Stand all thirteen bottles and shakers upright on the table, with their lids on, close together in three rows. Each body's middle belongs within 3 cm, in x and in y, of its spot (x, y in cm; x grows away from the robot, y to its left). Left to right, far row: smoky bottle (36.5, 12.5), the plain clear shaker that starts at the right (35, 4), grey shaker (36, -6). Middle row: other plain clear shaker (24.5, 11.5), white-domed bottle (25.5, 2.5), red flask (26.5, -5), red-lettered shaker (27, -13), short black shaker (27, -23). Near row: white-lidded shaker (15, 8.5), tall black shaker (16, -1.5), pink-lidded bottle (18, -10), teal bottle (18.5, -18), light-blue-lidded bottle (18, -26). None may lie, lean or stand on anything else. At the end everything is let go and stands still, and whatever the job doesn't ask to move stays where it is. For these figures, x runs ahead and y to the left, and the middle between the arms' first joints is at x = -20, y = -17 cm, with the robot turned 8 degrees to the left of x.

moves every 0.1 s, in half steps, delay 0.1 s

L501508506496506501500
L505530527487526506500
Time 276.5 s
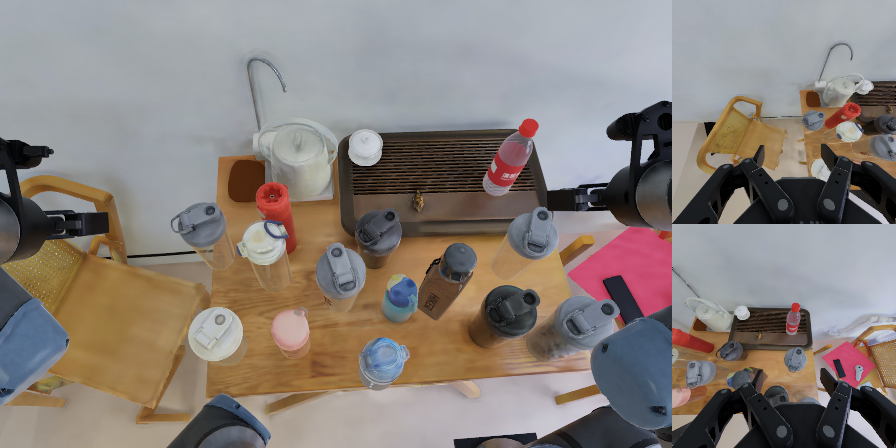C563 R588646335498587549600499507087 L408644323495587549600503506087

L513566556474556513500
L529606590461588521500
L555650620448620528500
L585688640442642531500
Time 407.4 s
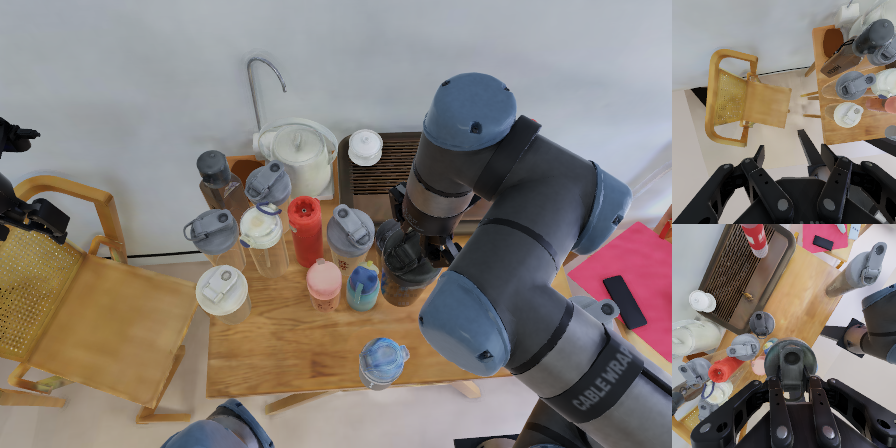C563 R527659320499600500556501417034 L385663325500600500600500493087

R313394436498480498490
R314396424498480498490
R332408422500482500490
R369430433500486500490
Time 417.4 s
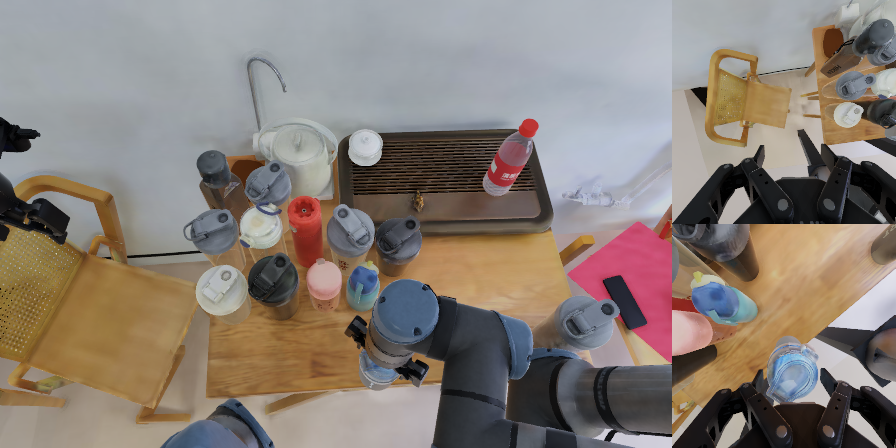C563 R521716290499600500580500440087 L385663325500600500600500493087

R500508500
R500504500
R500504500500498500460
R500502500500498500460
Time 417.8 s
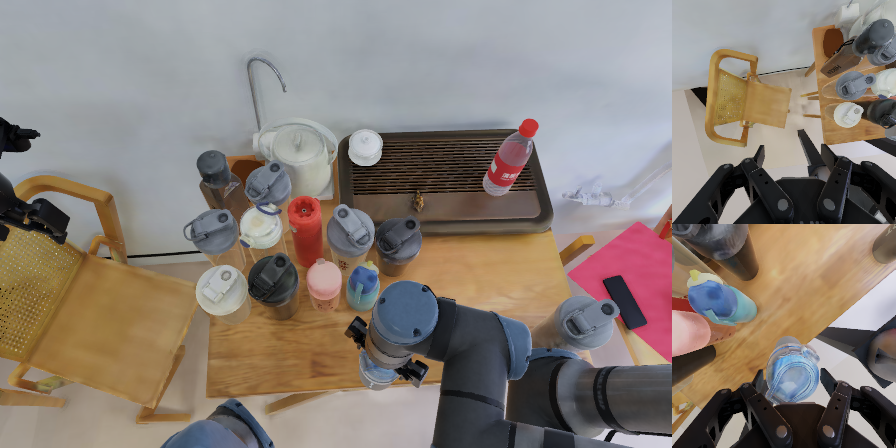C563 R521717290499600500580500440087 L385663325500600500600500493087

R500502500500498500460
hold
R502488500500500498460
R502476500500500498460
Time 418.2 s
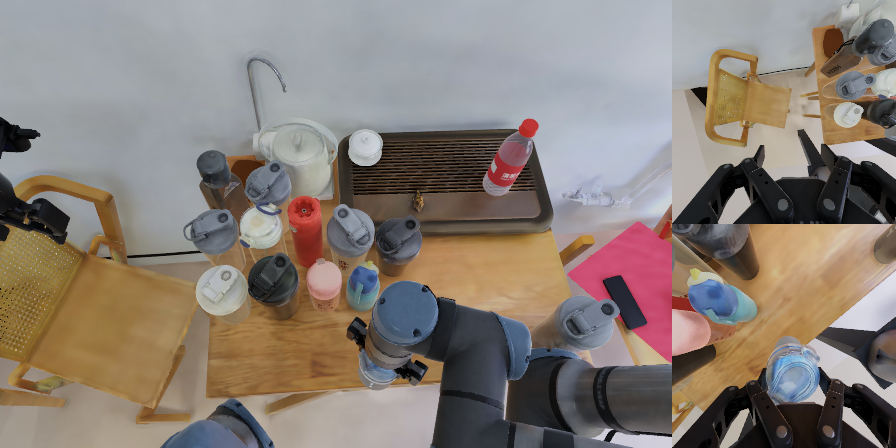C563 R521717290499600500580500440077 L385663325500600500600500493087

R502468500500500498460
R500472500
R500478500
R498488500
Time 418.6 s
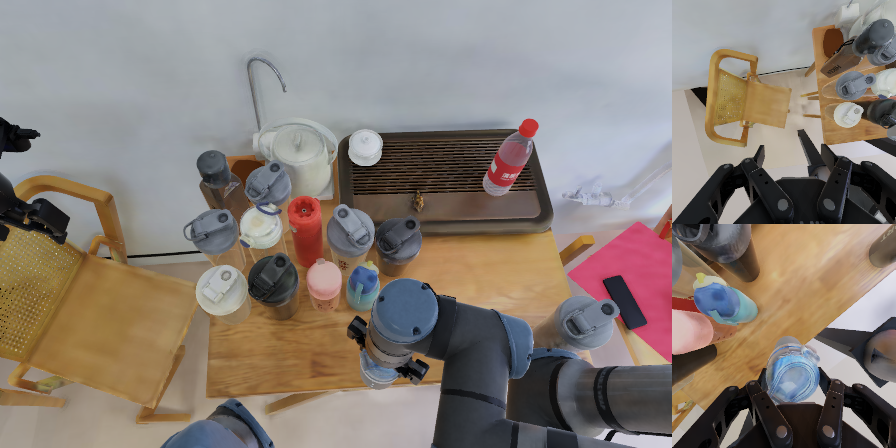C563 R521715290500600500580500440077 L385663325500600500600500493087

R498492500
R498494500
R500496500
hold
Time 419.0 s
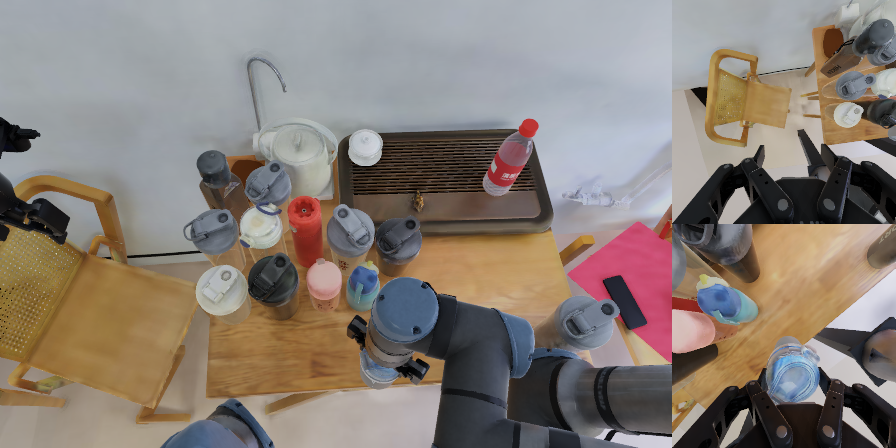C563 R521714290500600500580500440077 L385663325500600500600500493087

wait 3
R501500510
R508496535
R519494573
R534490613
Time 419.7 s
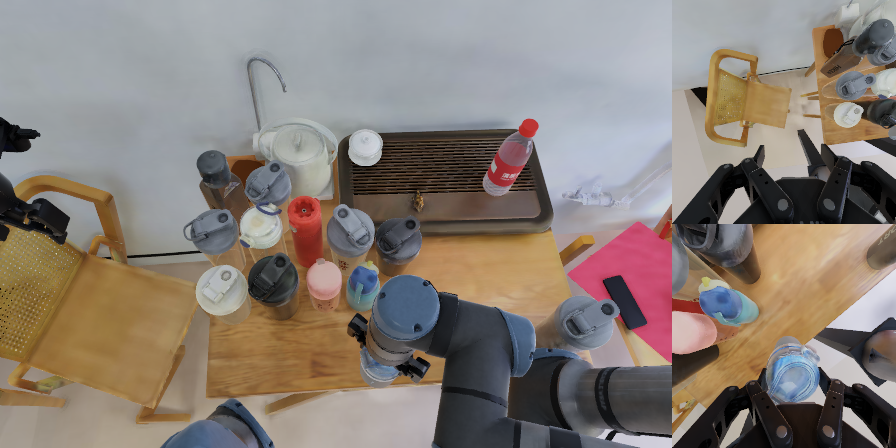C563 R521713291500600500580500440077 L385663325500600500600500493087

R554490648
R573490669
R589492673
R593496659
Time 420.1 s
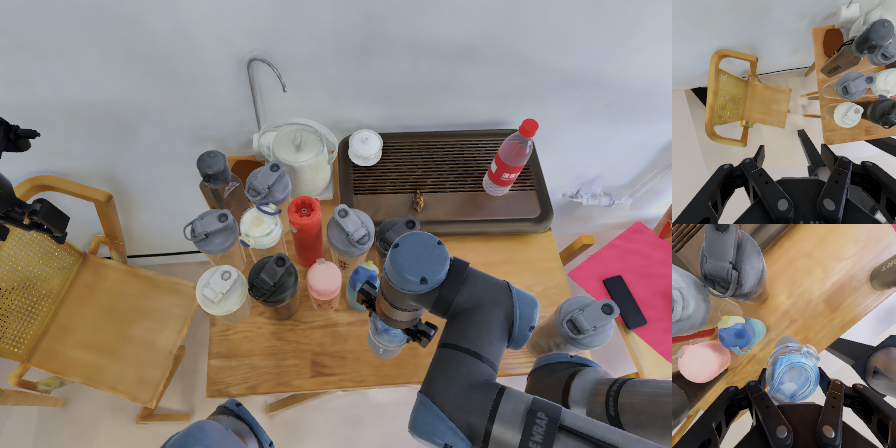C563 R525712304500600500580500440077 L385663325500600500600500493087

R581498625
R558500584
R536502549
R519502527
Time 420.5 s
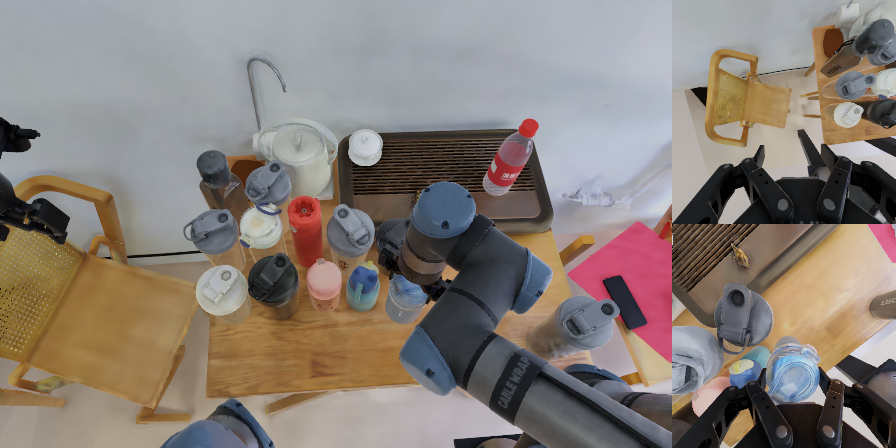C563 R535711322500600500580500440077 L385663325500600500600500493087

R508502513
R503502506
hold
hold
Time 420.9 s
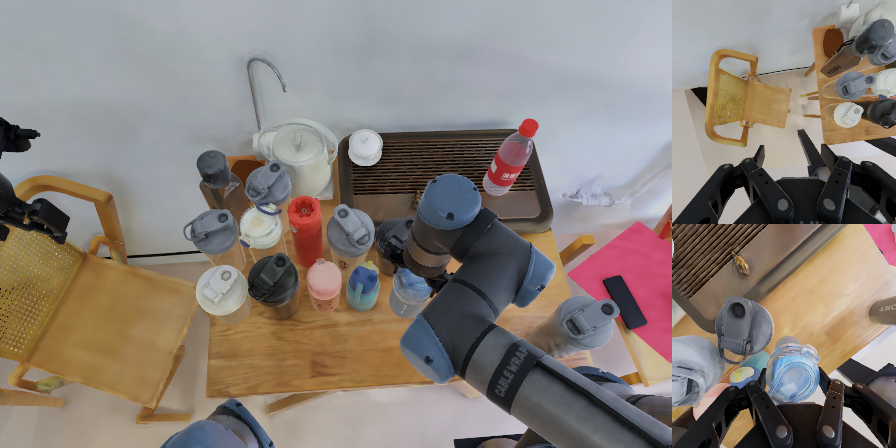C563 R538711325500600500580500440077 L385663325500600500600500493087

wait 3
R494506499
R490514499
R490524499
R490532499
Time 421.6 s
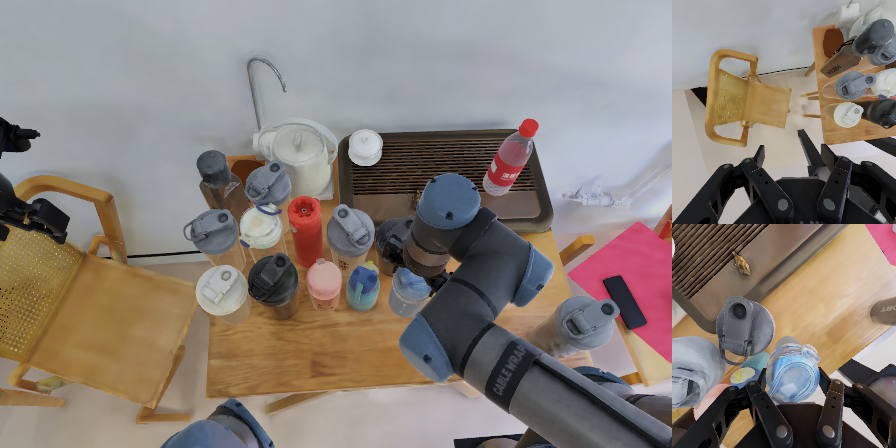C563 R537712325500600500580500440077 L385663325500600500600500493087

R494530497
R496528498
R498522498
R498516498
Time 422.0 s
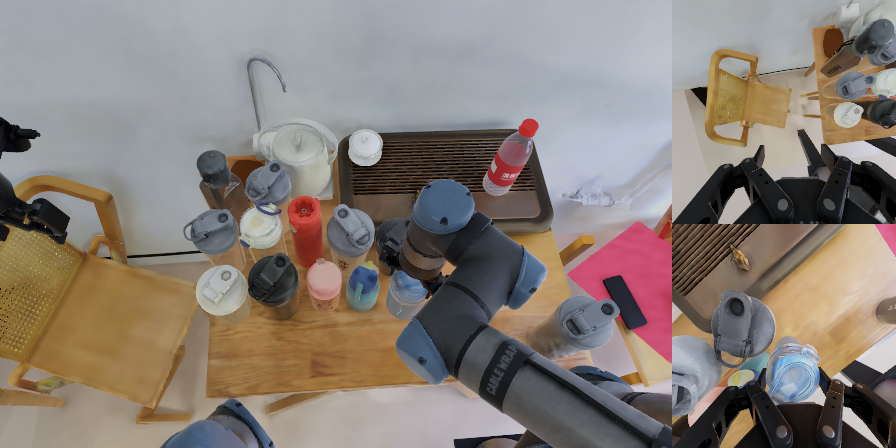C563 R536715325500600500580500440077 L385663325500600500600500493087

R498510498500500500514
R500506498500500500510
R500504498500500500510
R500502498500500500510
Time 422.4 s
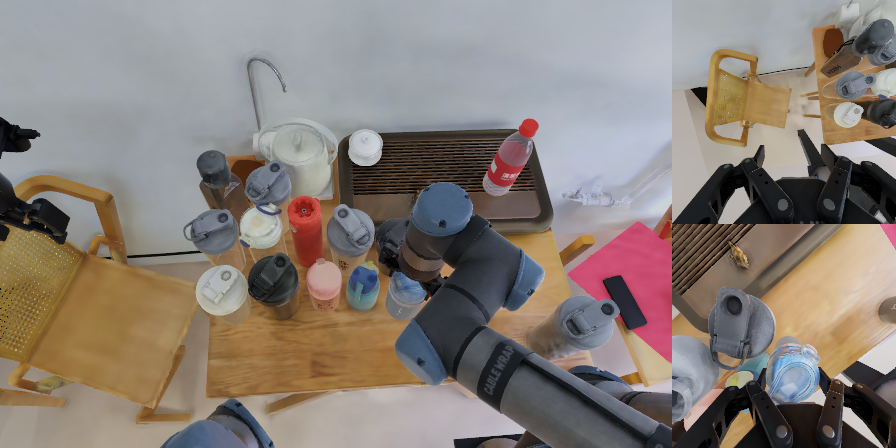C563 R536717325500600500580500440077 L385663325500600500600500493087

R500490500500500500510
R500476500
R500464500
R500454500
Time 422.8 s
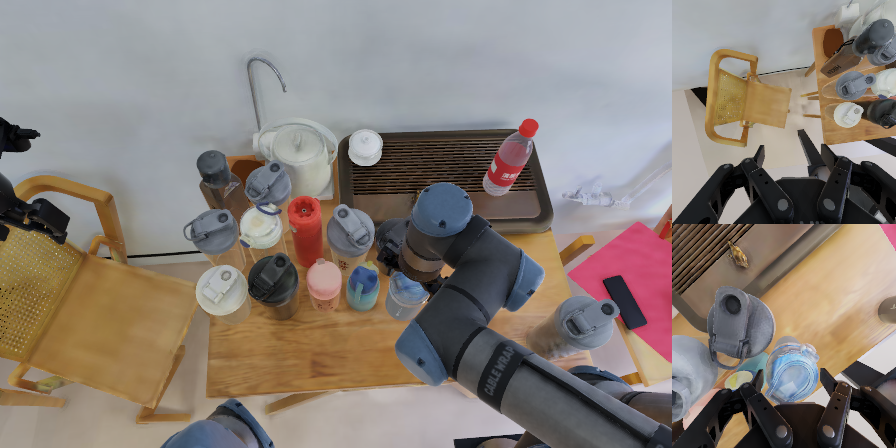C563 R536716325500600500580500440087 L385663325500600500600500493087

R500450500
R500448500
R500458502
R500458502500500500464
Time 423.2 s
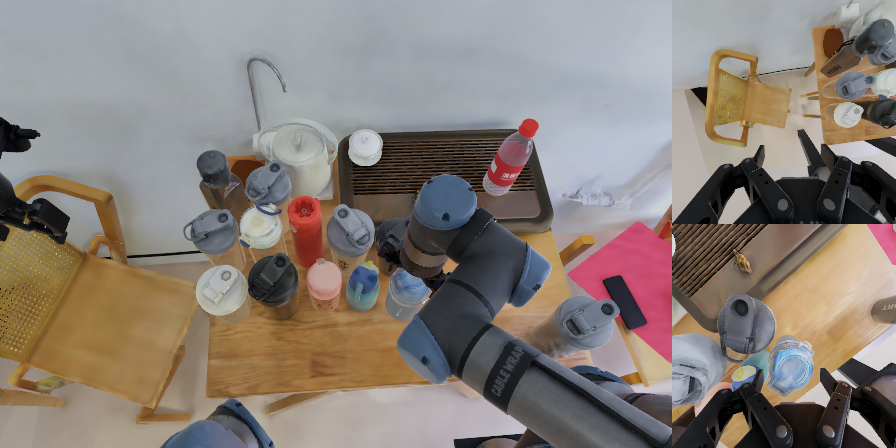C563 R536711325500600500580500440087 L385663325500600500600500493087

R500458502500500500464
R500466500500500500464
R500474500
R500484500500500500476
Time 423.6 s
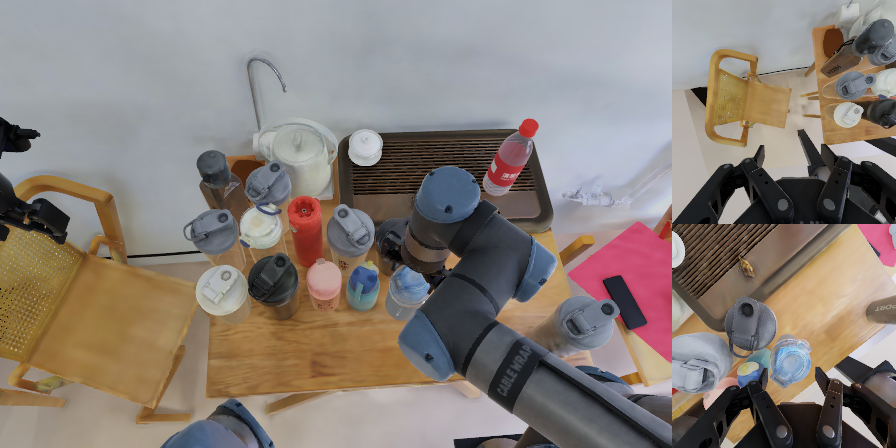C563 R536707325500600500580500440075 L385663325500600500600500493087

R500490500500500500490
R500494500
R500496500
hold
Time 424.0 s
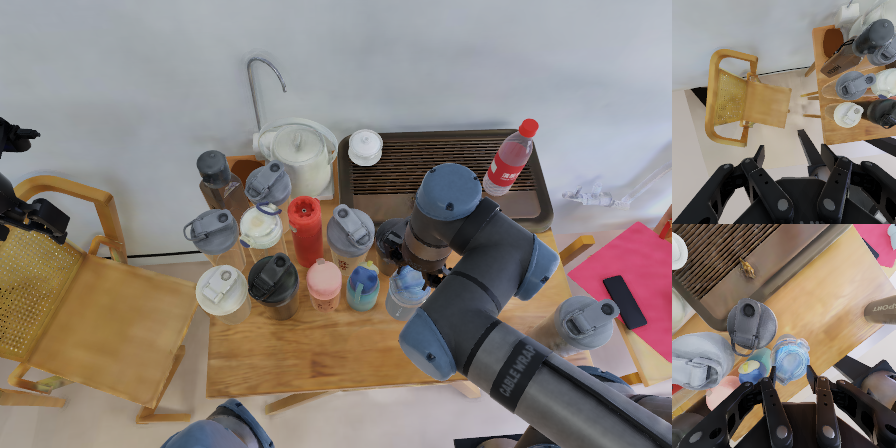C563 R536705325500600500580500440051 L385663325500600500600500493087

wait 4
R514498504500502500500
R549488508500508500500
R605474513500518500500
R668458511500530500500
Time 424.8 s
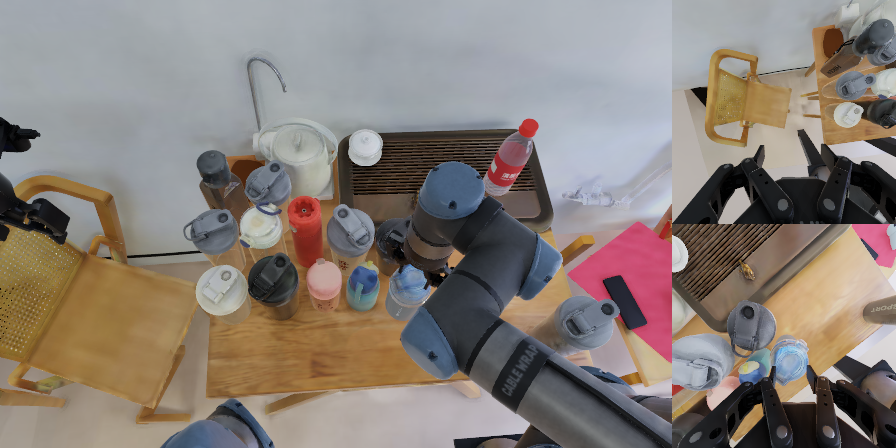C563 R538704325500600500579500439051 L385663325500600500600500493087

R726446500500540500500
R767436475500548500500
R717448473500538500500
R727446446500542500500
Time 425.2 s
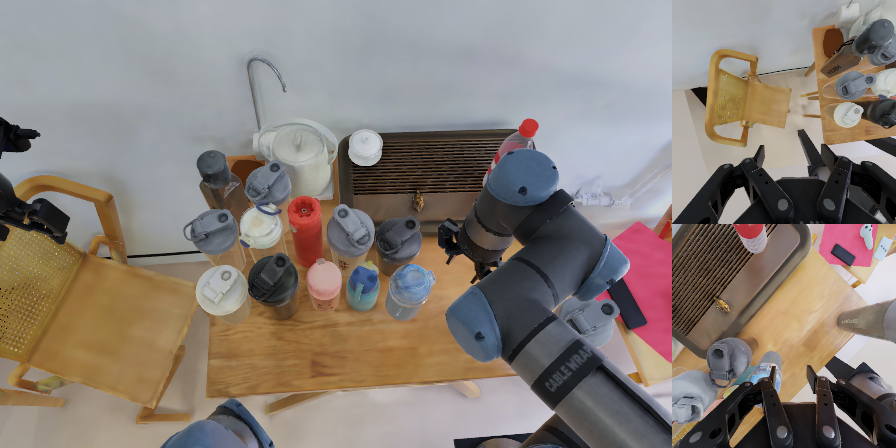C563 R562698326500600500570500428051 L385663325500600500600500493087

R726446420500544500500
R729446394500546500500
R677458407500538500500
R658462397500536500500
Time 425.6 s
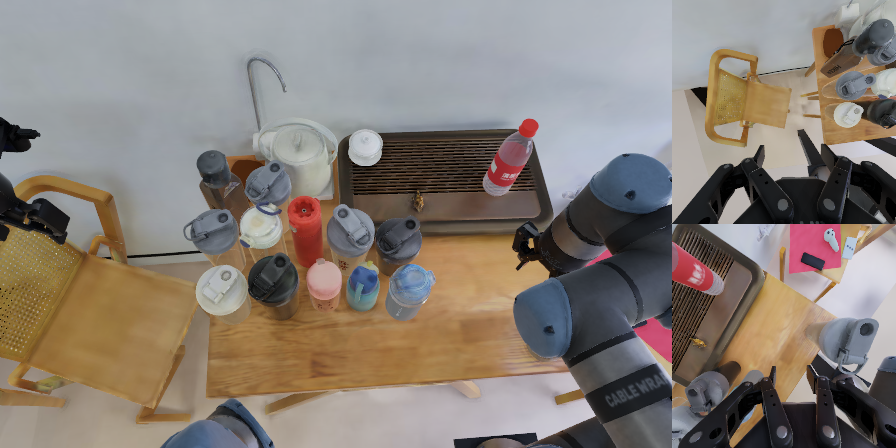C563 R589692318500600500556500417051 L385663325500600500600500493087

R627470401500530500500
R599476416500524500500
R568484440500516500500
R539490463500510500500
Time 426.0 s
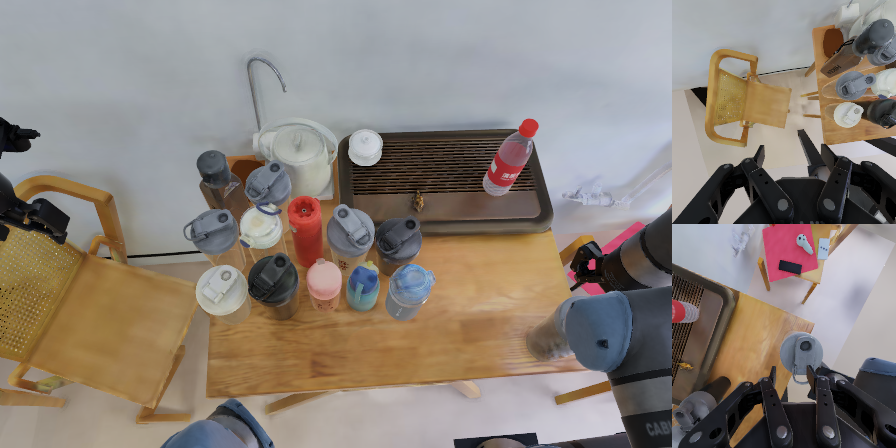C563 R606688307500600500544500410051 L385663325500600500600500493087

R521494478
R509496489
R505498495
hold
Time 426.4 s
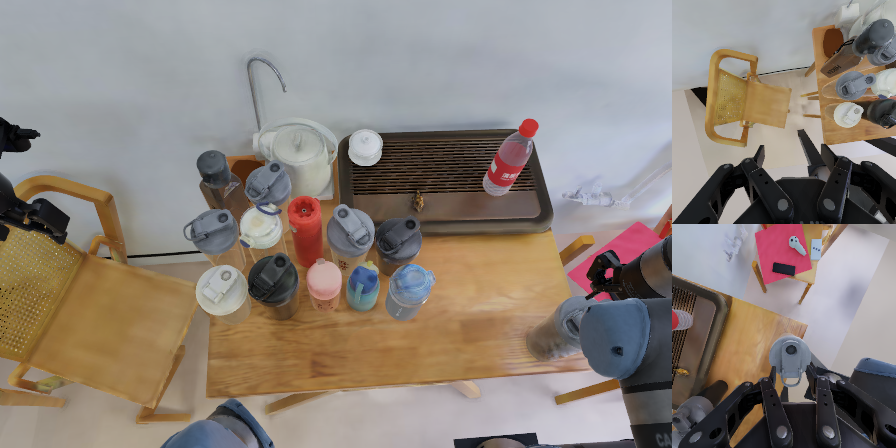C563 R609687304500600500542500409051 L385663325500600500600500493087

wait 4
R500510502
R500520502
R500520502
R500526500
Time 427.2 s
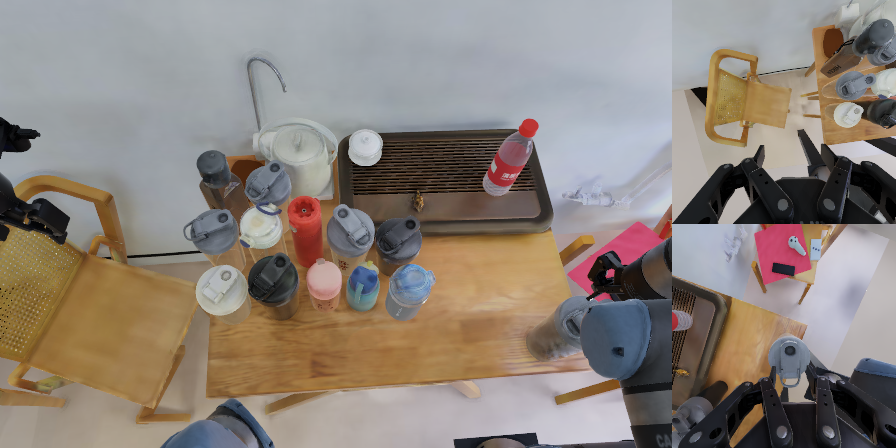C563 R610688303500600500541500409051 L385663325500600500600500493087

R500528500
R500530500
R500532500
R500530500
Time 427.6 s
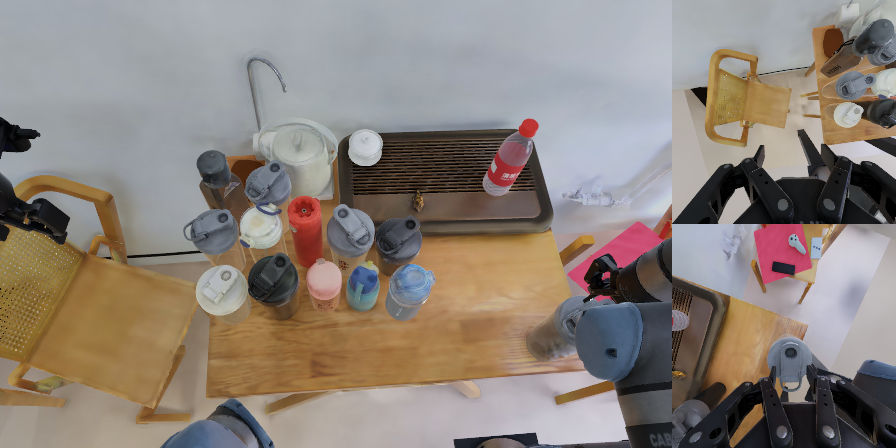C563 R610690303500600500541500409051 L385663325500600500600500493087

R500526500
R500524500
R500522500
R500520500
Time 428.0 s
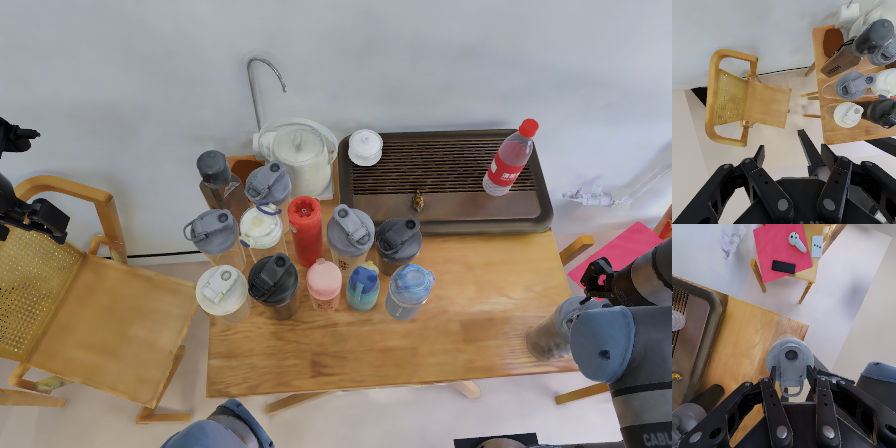C563 R610694303500600500541500409051 L385663325500600500600500493087

R500518500
R500514500
R500510500500498500460
R500508500500498500460
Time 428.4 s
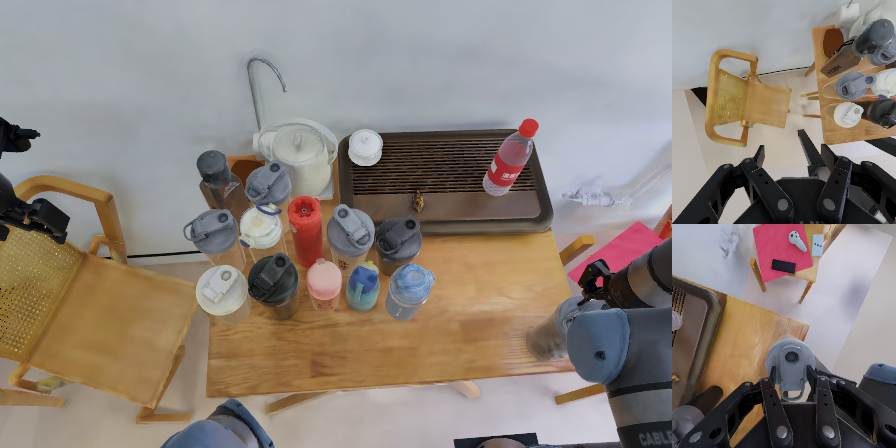C563 R610696303500600500541500409051 L385663325500600500600500493087

R500506500500500500460
R500504500
R500504500500500500460
R500502500500500500466
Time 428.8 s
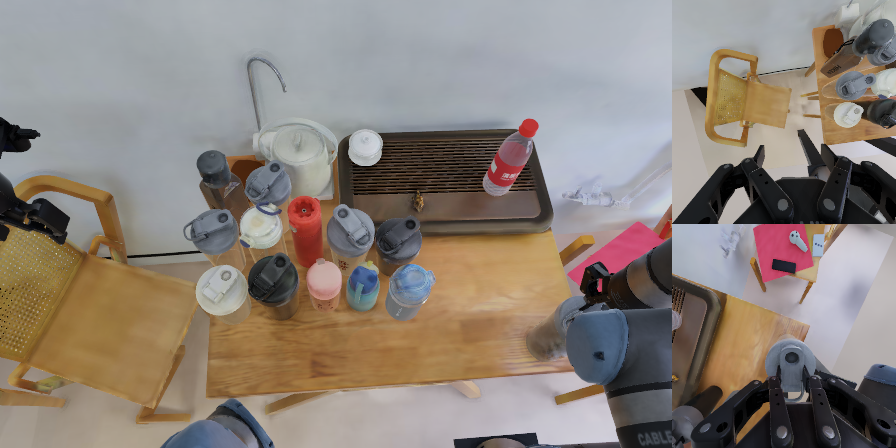C563 R610696303500600500542500409034 L385663325500600500600500493087

R500490500500500500466
R498478500500500500466
R498470500
R498472500
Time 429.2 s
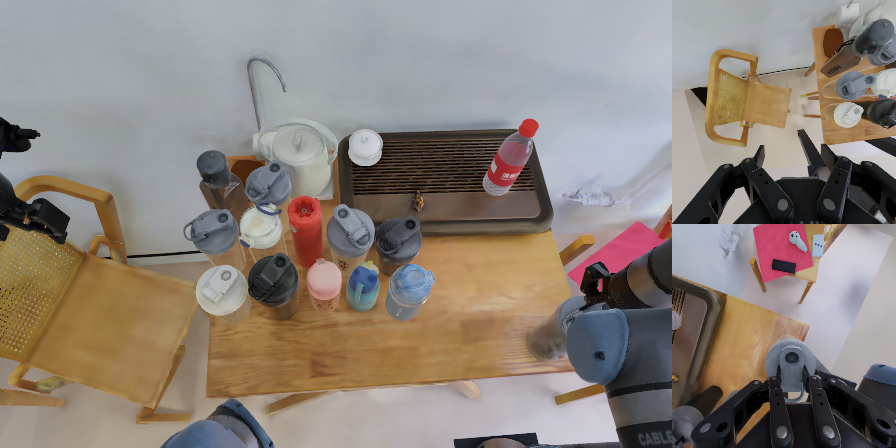C563 R610695303500600500542500409034 L385663325500600500600500493087

R500480500
R500488500
R500494500
hold
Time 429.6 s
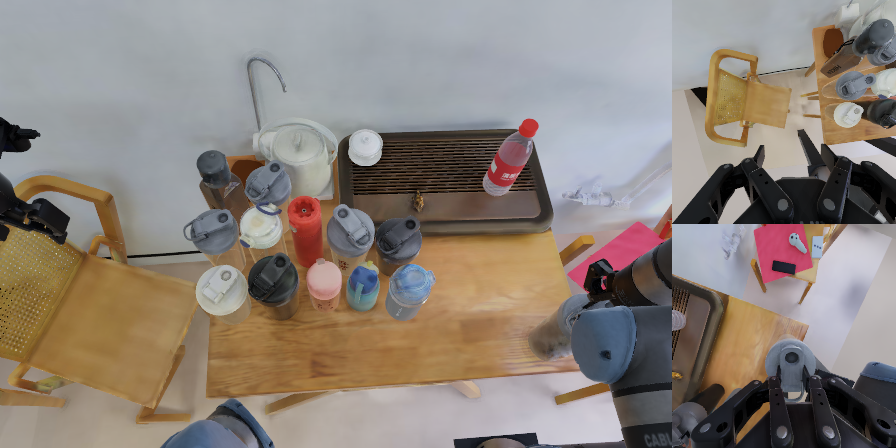C563 R610693303500600500542500409034 L385663325500600500600500493087

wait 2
R495492511
R480474544
R454448593
R421422649
R377402704
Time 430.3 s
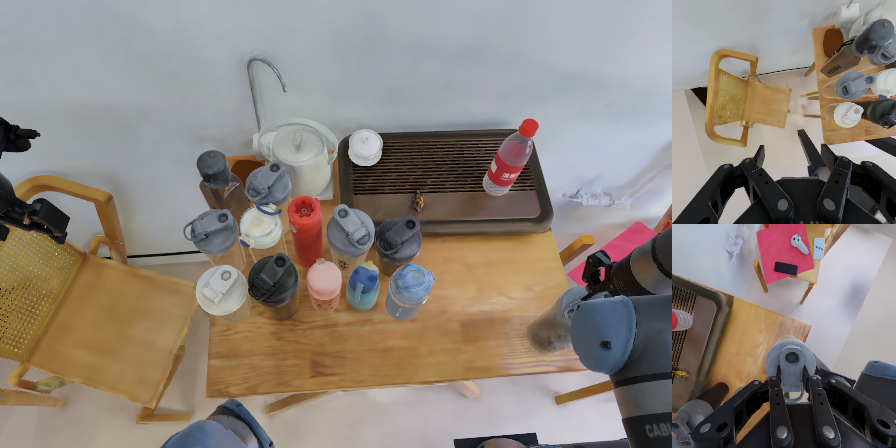C563 R608689308500600501542500409034 L385663325500600500600500493087

R393420674
R355418703
R313422722
R342440680
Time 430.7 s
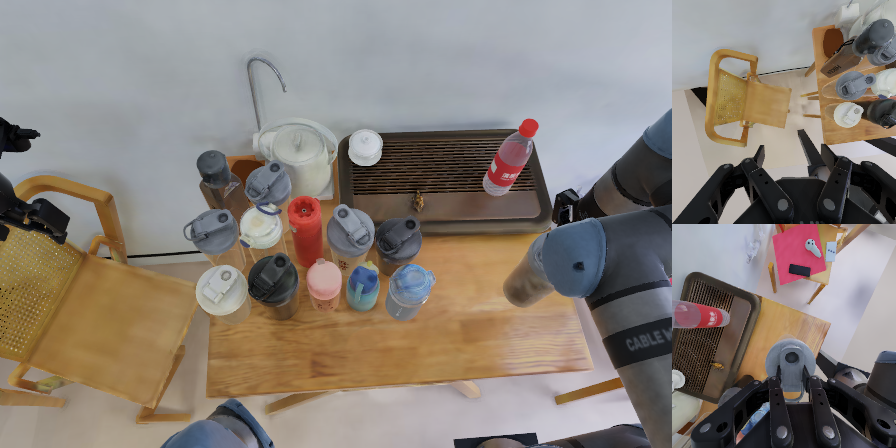C563 R594678331500600501542500409034 L385663325500600500600500493087

R298446698
R345466642
R305474657
R274484659
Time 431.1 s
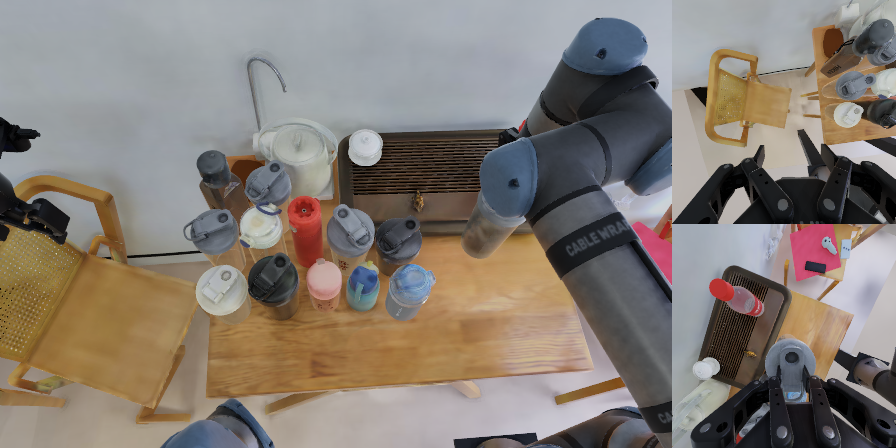C563 R573671353500600501542500409034 L385663325500600500600500493087

R313490625
R297498620
R312506599
R339508576
